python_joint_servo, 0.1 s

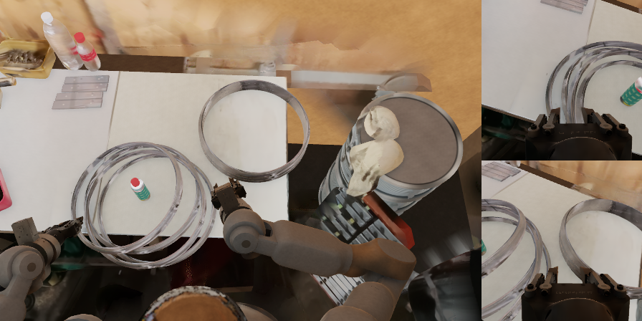R joints -26 60 -41 124 94 -41 81, 446 1 157, 67 19 -72, 41 -90 15, 37. L joints 128 -43 -71 -128 -91 40 -28, 335 424 105, 60 -1 -80, 25 -95 20, 37. Camera 28 -41 1259, 40 -1 -91, 3 -100 2
right.servo_j([-0.455, 1.041, -0.723, 2.166, 1.643, -0.720, 1.408])
right.gripper.move(0.037)
left.servo_j([2.231, -0.756, -1.233, -2.227, -1.596, 0.703, -0.481])
left.gripper.move(0.037)

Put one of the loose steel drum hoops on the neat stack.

right.servo_j([-0.324, 1.234, -0.787, 1.981, 1.746, -0.720, 1.460])
right.gripper.move(0.028)
left.servo_j([2.201, -0.680, -1.216, -2.171, -1.756, 0.678, -0.609])
left.gripper.move(0.028)
